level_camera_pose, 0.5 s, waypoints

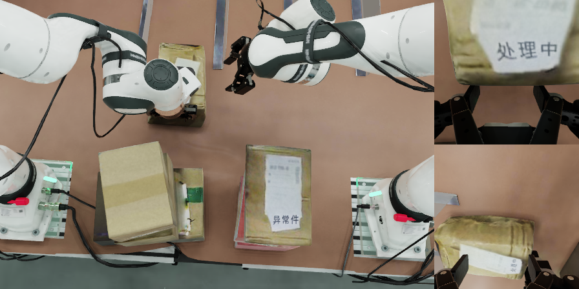R 37 983 524, -52 86 1, 5 4 -100, 78. L -121 1084 443, -5 99 13, 100 6 -6, 72. Camera 1160, 1 95 31, 100 -1 0
R509746381448586501505504400078 L470771361495599513600506494072

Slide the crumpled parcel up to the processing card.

R509746380449586501505504400078 L472770379497598518600504495072
